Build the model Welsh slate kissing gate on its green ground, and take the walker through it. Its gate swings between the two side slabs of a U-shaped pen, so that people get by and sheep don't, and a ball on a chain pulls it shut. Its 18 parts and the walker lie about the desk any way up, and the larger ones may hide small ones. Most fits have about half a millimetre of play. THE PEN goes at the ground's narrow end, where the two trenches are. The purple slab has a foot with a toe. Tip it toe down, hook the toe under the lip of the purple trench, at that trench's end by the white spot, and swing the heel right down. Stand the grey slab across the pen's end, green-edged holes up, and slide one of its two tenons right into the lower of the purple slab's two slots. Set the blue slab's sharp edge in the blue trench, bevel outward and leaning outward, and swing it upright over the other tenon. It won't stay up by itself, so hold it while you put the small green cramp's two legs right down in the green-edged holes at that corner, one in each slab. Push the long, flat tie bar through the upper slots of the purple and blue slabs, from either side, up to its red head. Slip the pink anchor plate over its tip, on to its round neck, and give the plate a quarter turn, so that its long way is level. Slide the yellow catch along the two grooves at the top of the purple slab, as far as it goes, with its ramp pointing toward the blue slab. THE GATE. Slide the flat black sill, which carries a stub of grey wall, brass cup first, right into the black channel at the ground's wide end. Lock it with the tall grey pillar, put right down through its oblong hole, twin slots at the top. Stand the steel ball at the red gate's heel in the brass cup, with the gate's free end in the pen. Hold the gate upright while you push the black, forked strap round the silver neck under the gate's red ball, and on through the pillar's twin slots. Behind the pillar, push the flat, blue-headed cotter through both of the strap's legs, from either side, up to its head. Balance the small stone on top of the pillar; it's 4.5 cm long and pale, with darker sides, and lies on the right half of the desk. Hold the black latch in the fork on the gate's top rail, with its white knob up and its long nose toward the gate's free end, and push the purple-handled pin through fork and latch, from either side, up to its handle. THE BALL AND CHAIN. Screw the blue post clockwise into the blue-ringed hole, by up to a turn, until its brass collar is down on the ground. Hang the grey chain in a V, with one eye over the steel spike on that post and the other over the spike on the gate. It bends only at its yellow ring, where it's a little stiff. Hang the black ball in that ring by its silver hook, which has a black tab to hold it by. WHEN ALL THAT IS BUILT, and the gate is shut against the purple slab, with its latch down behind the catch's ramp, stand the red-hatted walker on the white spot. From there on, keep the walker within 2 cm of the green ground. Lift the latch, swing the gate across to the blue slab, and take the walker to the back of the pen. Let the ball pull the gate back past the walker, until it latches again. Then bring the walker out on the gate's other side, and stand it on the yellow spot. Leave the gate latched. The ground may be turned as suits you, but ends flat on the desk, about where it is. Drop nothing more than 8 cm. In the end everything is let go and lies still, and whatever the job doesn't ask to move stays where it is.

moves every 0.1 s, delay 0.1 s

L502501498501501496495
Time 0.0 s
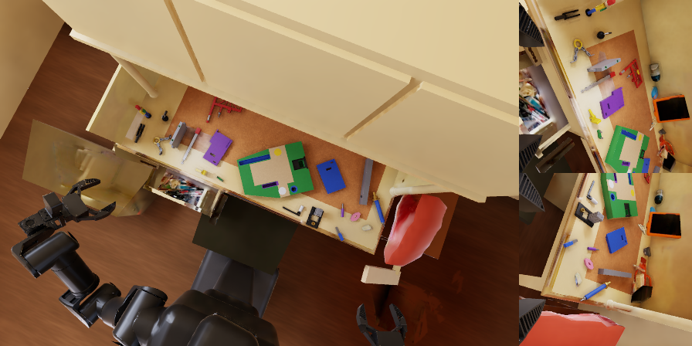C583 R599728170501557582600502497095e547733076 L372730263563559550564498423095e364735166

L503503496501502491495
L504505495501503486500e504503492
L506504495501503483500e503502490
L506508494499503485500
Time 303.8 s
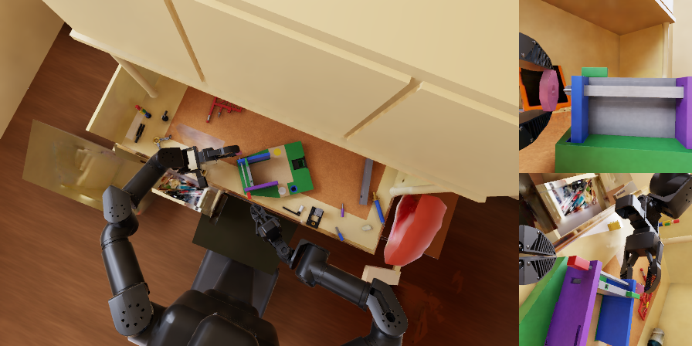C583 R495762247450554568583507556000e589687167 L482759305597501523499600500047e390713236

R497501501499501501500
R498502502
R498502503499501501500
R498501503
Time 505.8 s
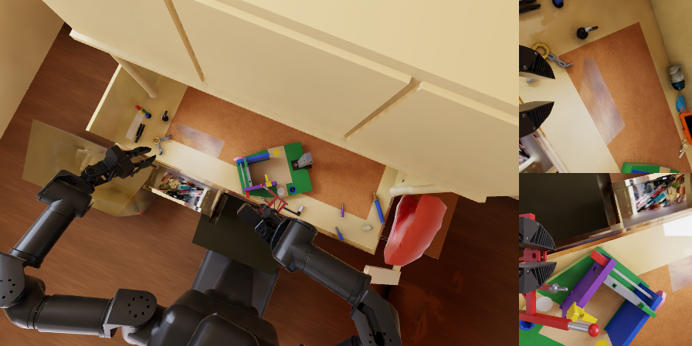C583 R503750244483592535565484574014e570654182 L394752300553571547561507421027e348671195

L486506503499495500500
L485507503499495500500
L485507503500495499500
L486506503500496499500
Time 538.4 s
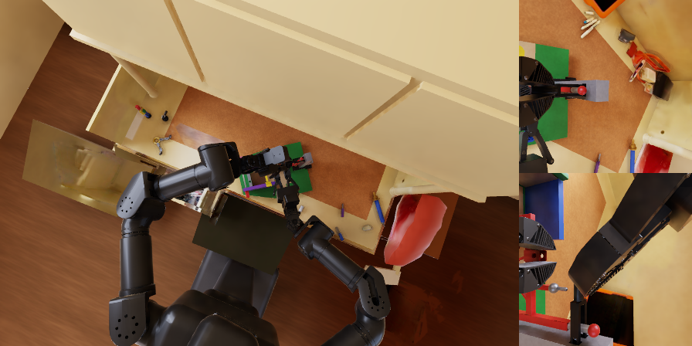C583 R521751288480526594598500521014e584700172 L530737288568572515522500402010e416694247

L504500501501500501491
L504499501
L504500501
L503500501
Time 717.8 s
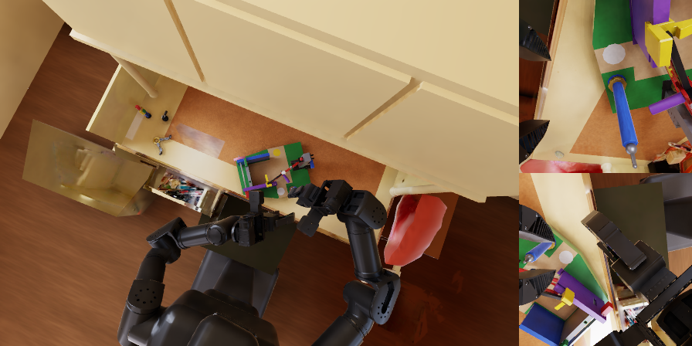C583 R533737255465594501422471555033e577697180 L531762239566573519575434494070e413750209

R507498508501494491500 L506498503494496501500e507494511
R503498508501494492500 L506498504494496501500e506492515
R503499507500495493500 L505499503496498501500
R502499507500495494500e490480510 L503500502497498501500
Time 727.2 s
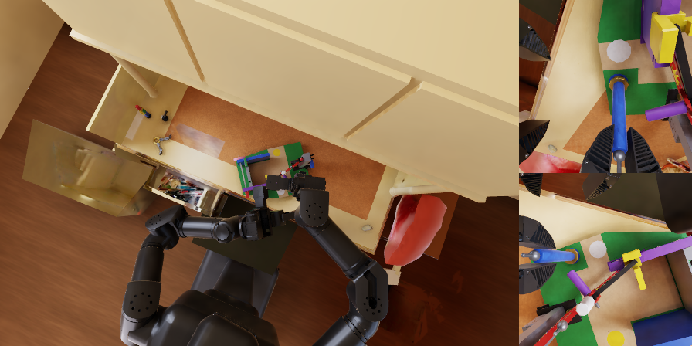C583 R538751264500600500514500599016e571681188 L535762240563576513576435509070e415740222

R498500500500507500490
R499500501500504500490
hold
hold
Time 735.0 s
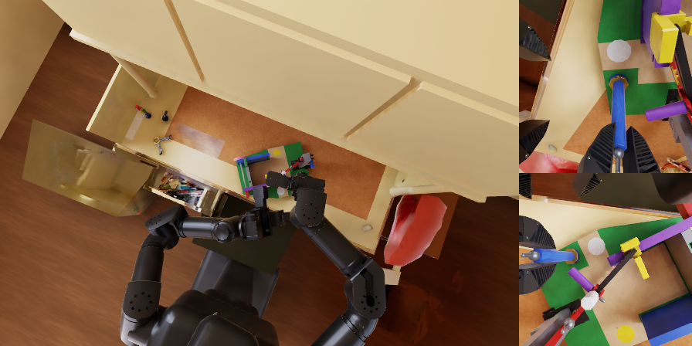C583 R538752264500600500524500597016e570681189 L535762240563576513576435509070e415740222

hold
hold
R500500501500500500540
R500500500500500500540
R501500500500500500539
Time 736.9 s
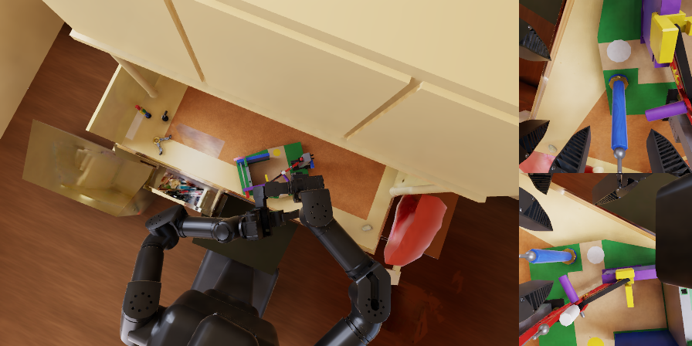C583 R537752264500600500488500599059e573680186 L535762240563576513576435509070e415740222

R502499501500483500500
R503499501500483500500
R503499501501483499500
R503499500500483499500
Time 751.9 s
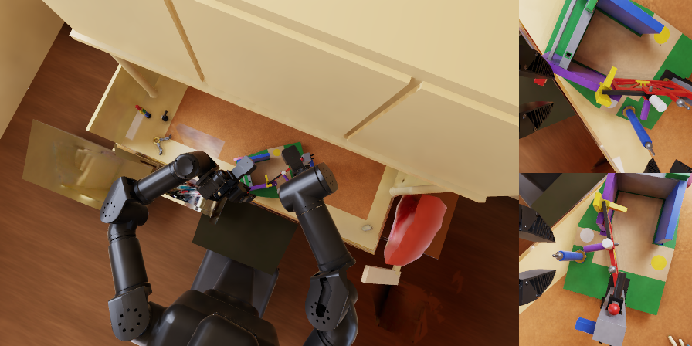C583 R538737264500600500590500544033e544654196 L492749259542590490556466425028e399703243

L489497507502504501500e497489502
L488498507502504501500e496488502
L486498508503504502500
L487499506502505502500
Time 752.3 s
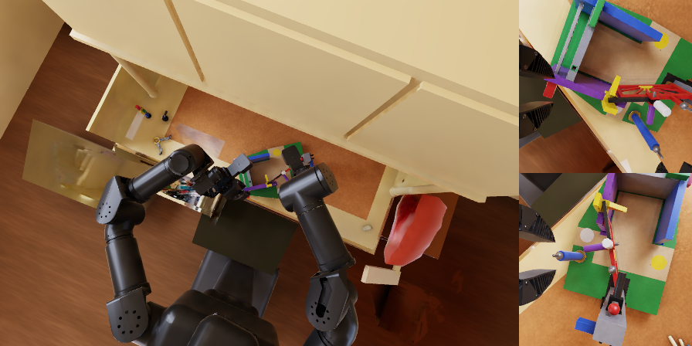C583 R538737264500600500590500544033e544654196 L488748262540591490551469420028e398699243

L487499507502505501500
L488498507502505501500
L489498505501505501500e494482501
L487498507502504501500
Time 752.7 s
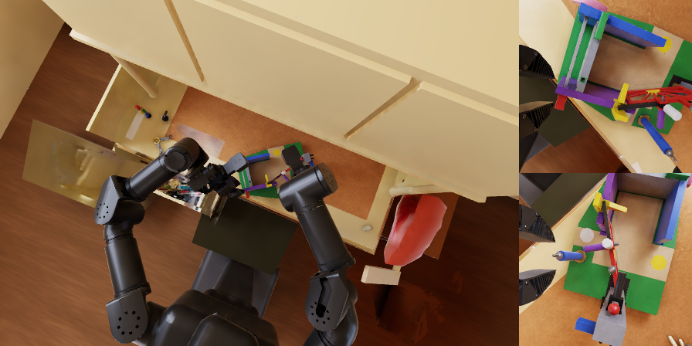C583 R538737264500600500590500544033e544654196 L482748264538592489546471416028e397697243

L486497508503504502500
L486499506502505502500
L486498507503505502500
L486498507503505502500
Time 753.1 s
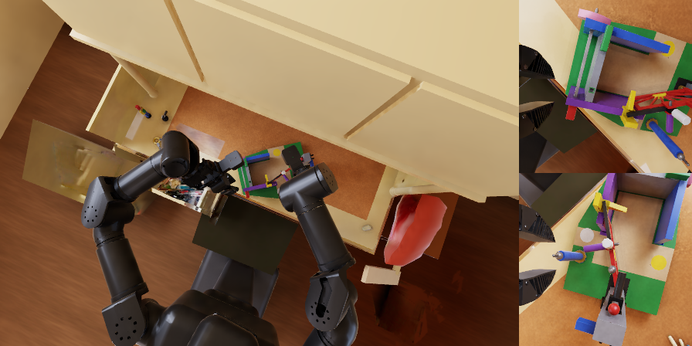C583 R538737264500600500590500544033e544654196 L477748267535593489541474412028e394689243

L487498505502505502500
L487498506502505502500
L491499504502504501500
L491500503502504501500
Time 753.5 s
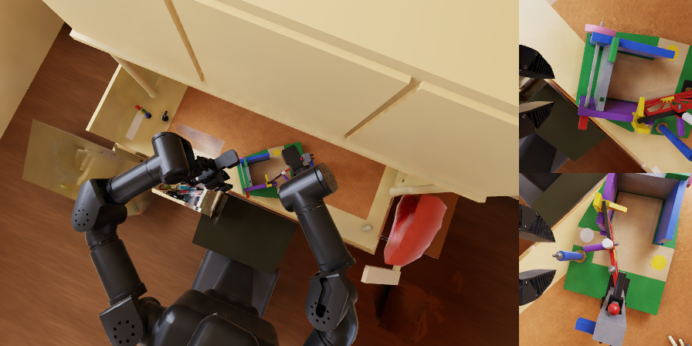C583 R538737264500600500590500544033e544654196 L472747270533594490535478409028e391684242

L488500504501504501500e491488496
L487499505502505501500e490485495
L485500507503505502500
L486500506502505502500
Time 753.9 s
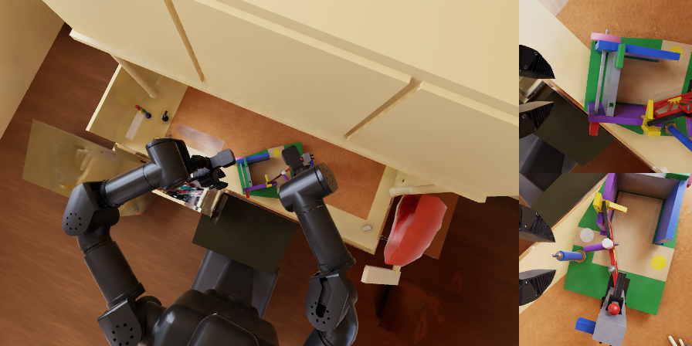C583 R538737264500600500590500544033e544654196 L467747272531595490530481407028e387680241

L487500505502505502500
L487500505502505501500
L491500504501503501500e493486495
L490500504501503501500e494485495
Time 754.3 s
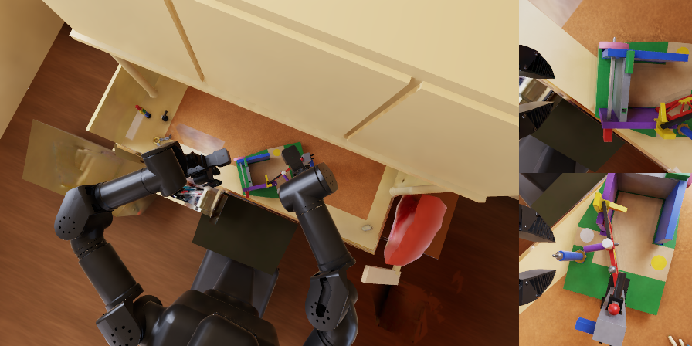C583 R538737264500600500590500544033e544654196 L462747274528595490524483404028e384678239

L487499507502504502500
L486500506502504502500
L487501505502505501500
L486501506502505501500
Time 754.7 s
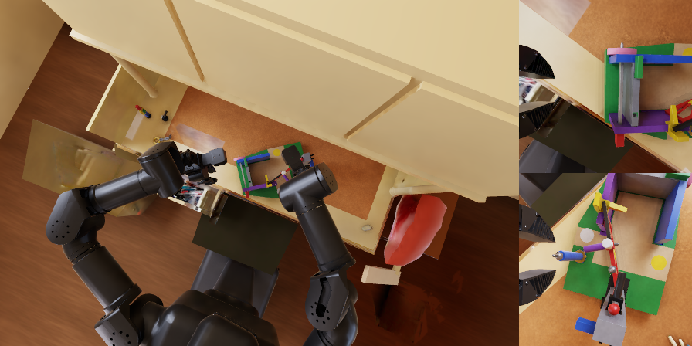C583 R538737264500600500590500544033e544654196 L457747276526596491518486403028e382674237

L486501506502505502500
L487500505502505502500
L491500503501503501500
L491500504501503501500
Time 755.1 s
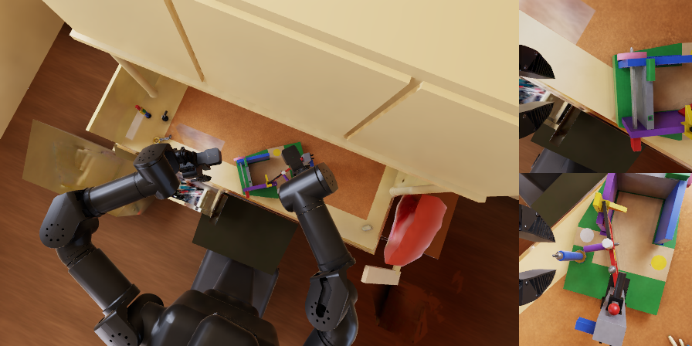C583 R538737264500600500590500544033e544654196 L451747279523597492512489401028e378673235

L488501505502505501500
L486501506502505501500
L487501505501504501500
L487501506502505501500
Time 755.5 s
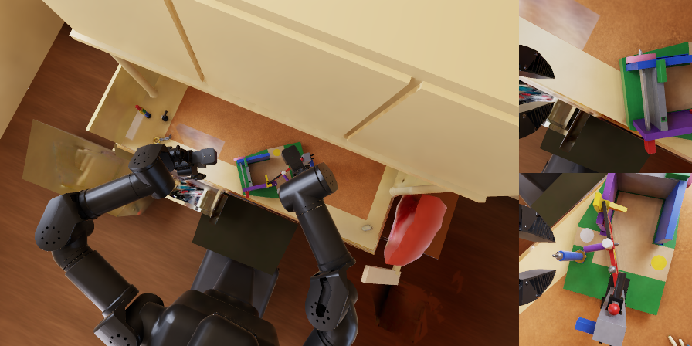C583 R538737264500600500590500544033e544654196 L447747281521597493506491401028e376673233

L486501506502505502500
L487501505501504502500
L492500503501503501500
L491501504501503501500
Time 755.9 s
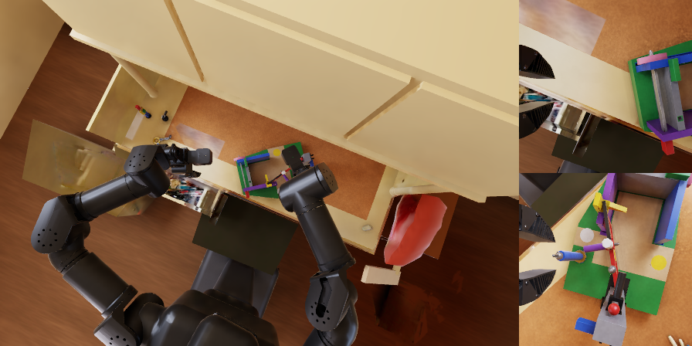C583 R538737264500600500590500544033e544654196 L442748283519598494499494400028e373673231

L489501505502505501500
L487501506502505501500
L486501506502504501500
L486501507502504501500
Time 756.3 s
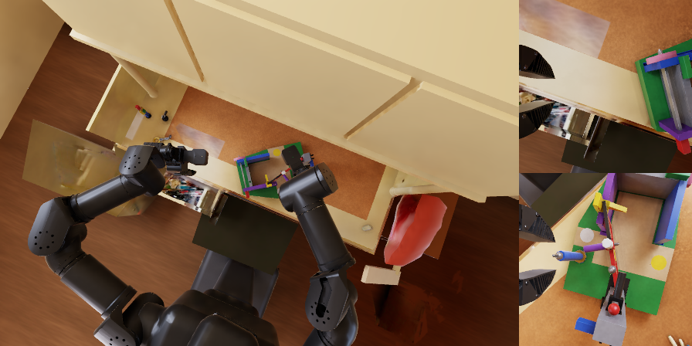C583 R538737264500600500590500544033e544654196 L437748285517598495492496400028e371674230

L486501506501505501500
L488501506501505502500
L487502506502504502500
L487502506502505501500
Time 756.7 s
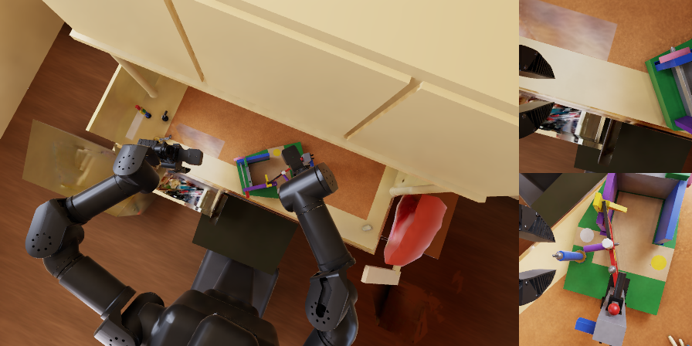C583 R538737264500600500590500544033e544654196 L432748288514599496485498401028e369674228

L486502506502505501500
L486502506502505501500
L487502506502505502500
L486502506502505502500
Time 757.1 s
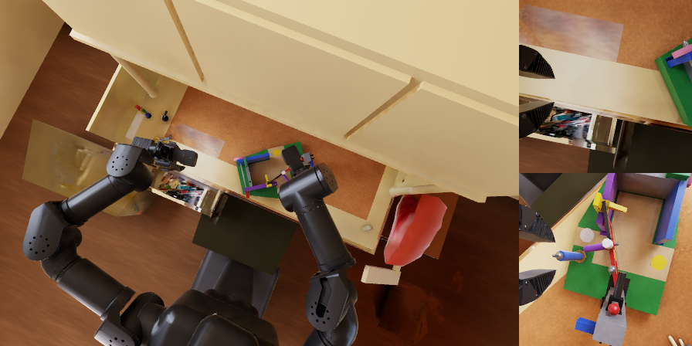C583 R538737264500600500590500544033e544654196 L426749290512599498477501403028e366676226

L490501504501504501500
L489502505501503501500
L488502506502505501500
L486502506502506502500e495508496
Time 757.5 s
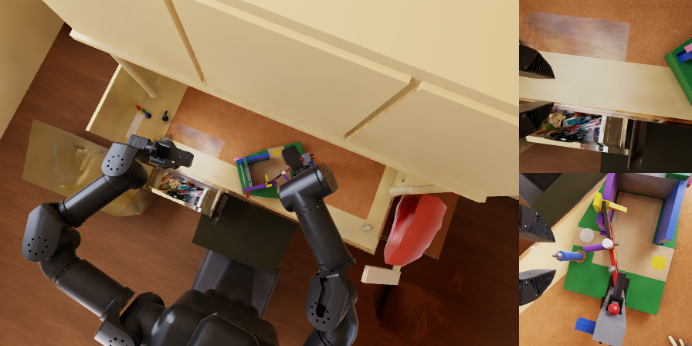C583 R538737264500600500590500544033e544654196 L422750292510599500471503404028e365677224

L486502506502506502500
L488504506502505501500
L488504505502505501500
L487504505502505502500
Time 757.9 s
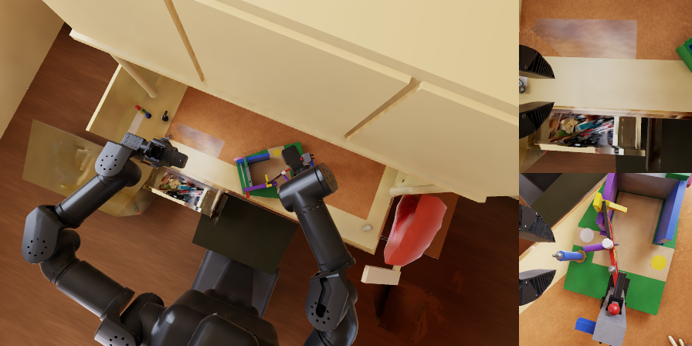C583 R538737264500600500590500544033e544654196 L417750295508600503462506408028e363679223

L486505505502506502500
L486505506502506502500
L486505506502506502500
L486504506502506502500
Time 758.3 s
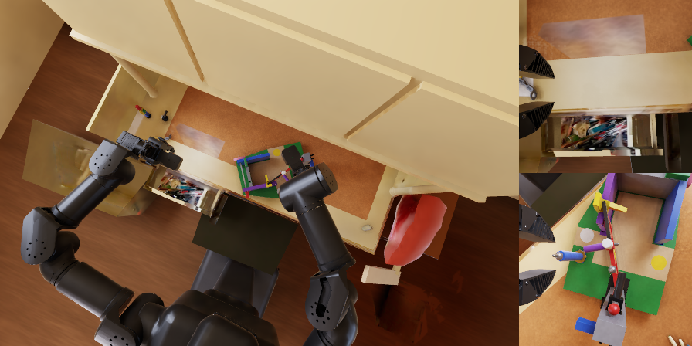C583 R538737264500600500590500544033e544654196 L411751298506600506454508412028e362680221

L490503503501504501500
L491504503501505501500
L489506505502507502500
L486507506503507503500
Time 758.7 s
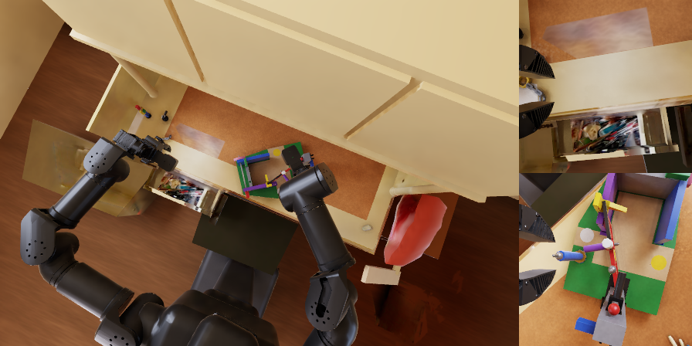C583 R538737264500600500590500544033e544654196 L407752299505600508446509416028e361680221

L486506506503507502500
L489505504502505501500
L489506504502506502500
L488507505502508503500
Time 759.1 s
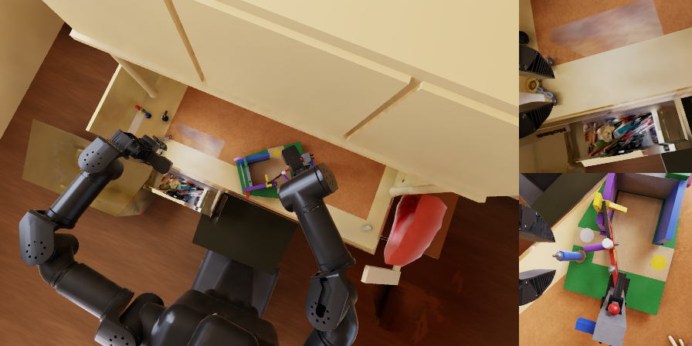C583 R538737264500600500590500544033e544654196 L402754302503599512438511423028e361681220

L487507505503509503500
L489507505503508503500
L489508504503508502500
L489508504503509502500
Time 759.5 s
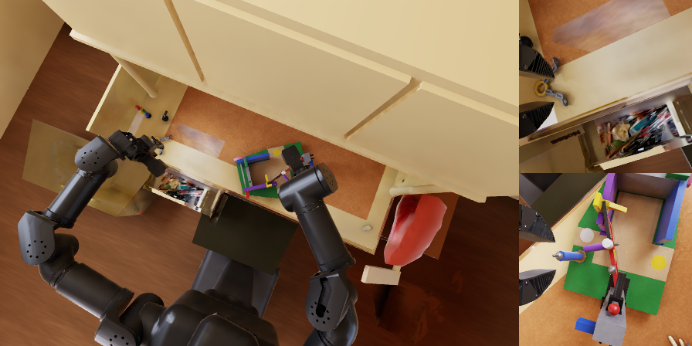C583 R538737264500600500590500544033e544654196 L398757304501599517428512432028e360681220

L490508503502508503500
L491508503502507503500
L494508503502507502500
L495507502502506502500
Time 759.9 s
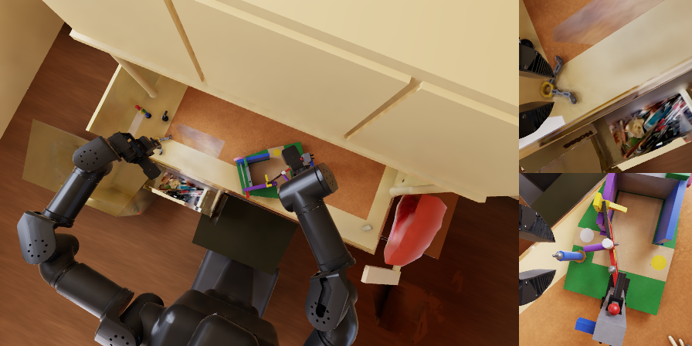C583 R538737264500600500590500544033e544654196 L394759306500598521420512441028e361682220

L496507502501505502500
L496507502501504501500
L496507502501504501500e500506500
L496506501501504501500
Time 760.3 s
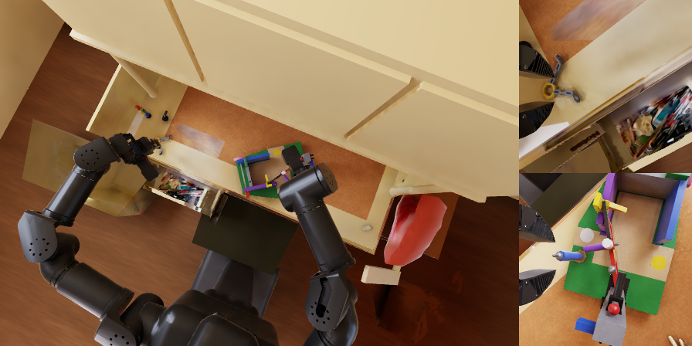C583 R538737264500600500590500544033e544654196 L393762307499597523416512448028e361682220

L497506500501503501500
L498504500
L499503500
L499504500
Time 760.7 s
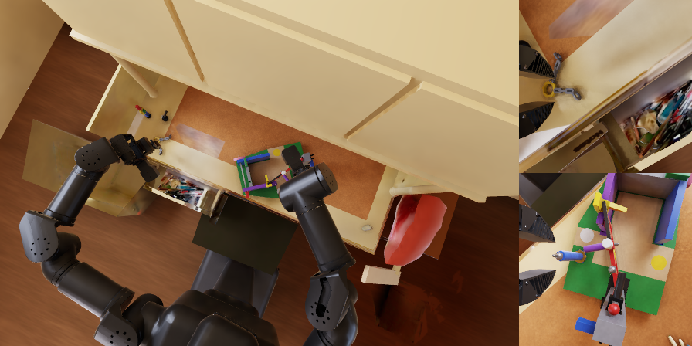C583 R538737264500600500590500544033e544654196 L392763308499597525414512451028e361683220

L499504500
L499504500
L499504501
L500505500
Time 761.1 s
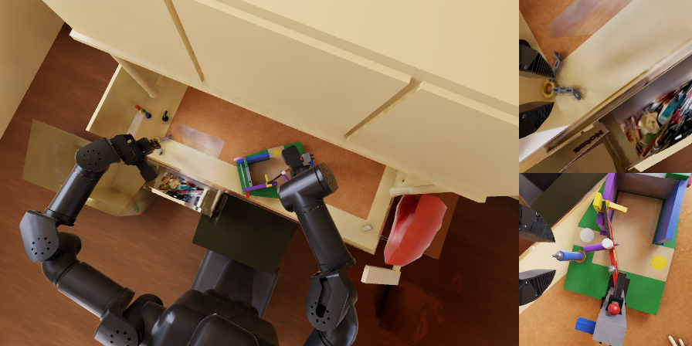C583 R538737264500600500590500544033e544654196 L391764308499597525414512451028e361684221

L500504500
L499504500500501501500
L499504500
L500504500
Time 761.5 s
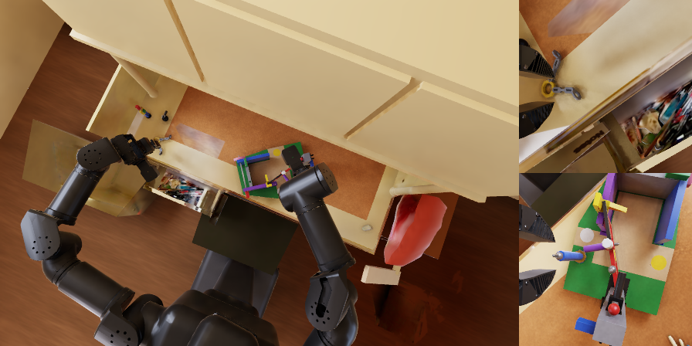C583 R538737264500600500590500544033e544654196 L391765308499597525413512451028e361684221

L500504500
L499504500
L499504500
L500504500
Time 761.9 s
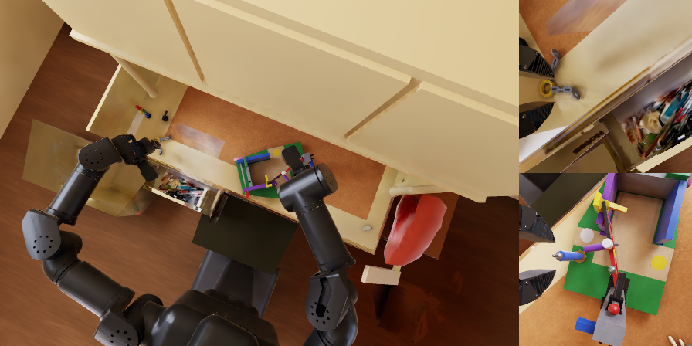C583 R538737264500600500590500544033e544654196 L391766308499597525413512451028e362684221

L500504500
L499503499
L500501499
hold
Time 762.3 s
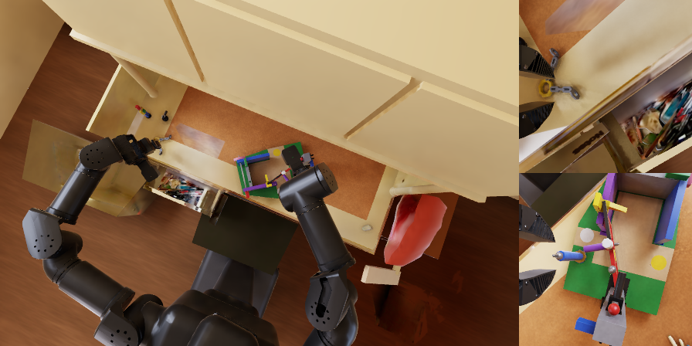C583 R538737264500600500590500544033e544654196 L391767309499597525413511452028e362684222

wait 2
L500506501500501500500
L500510502
L499512501
L500511501
L500510501500501500500
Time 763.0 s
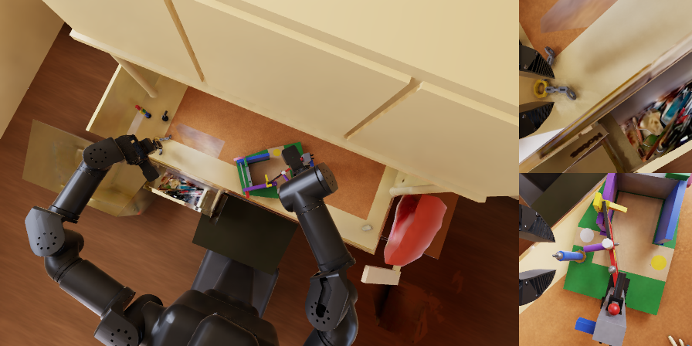C583 R538737264500600500590500544033e544654196 L391771309499597525413512452028e363684223

L500507501
L499506500
L500506501
L500507501
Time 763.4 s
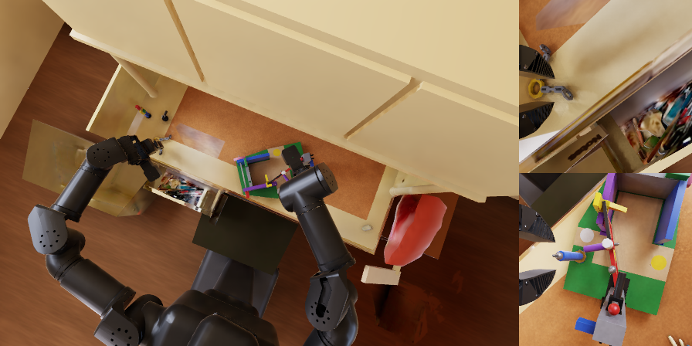C583 R538737264500600500590500544033e544654196 L391773310500597525413512453028e364685224

L500506501
L500506501
L500505501
L500504500
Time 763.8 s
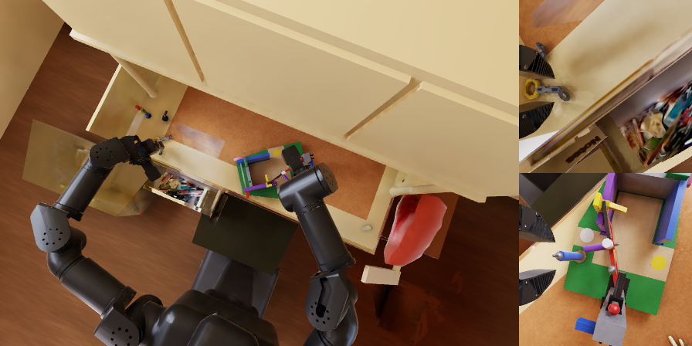C583 R538737264500600500590500544033e544654196 L391776310500597525412512453028e364685224

L500504501
L500504501499501500500
L500503501
L500502500
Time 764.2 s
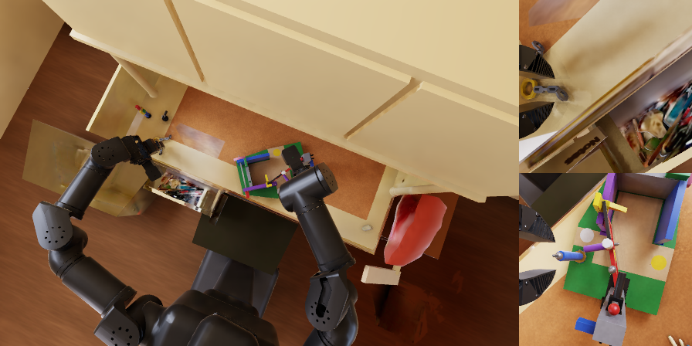C583 R538737264500600500590500544033e544654196 L391777310500597524412512454028e365685225

L501503500
L501504500
L500504501
L500504501
